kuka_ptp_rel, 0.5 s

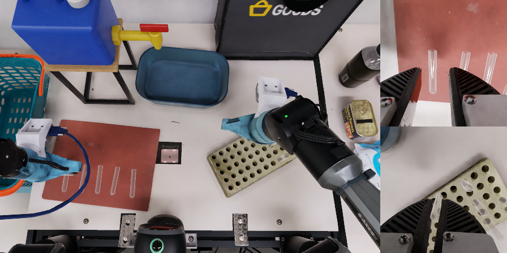R joints 25 84 -59 -5 58 35, 276 -173 246, 22 2 -98, -9 -99 -4, 9. L joints -1 71 -39 -1 60 1, 186 288 198, 4 -2 -100, 0 -100 1, 31. Camera 112 -23 849, 28 0 -96, 0 -100 0

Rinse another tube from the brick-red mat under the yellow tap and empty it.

R: PTP_REL {A1 0.05, A2 0.01, A3 0.02, A4 -0.02, A5 -0.02, A6 0.05}
R: GRIP(0.0)
L: PTP_REL {A1 -0.19, A2 -0.18, A3 0.55, A4 -0.28, A5 -0.79, A6 -0.04}
L: GRIP(32.1)
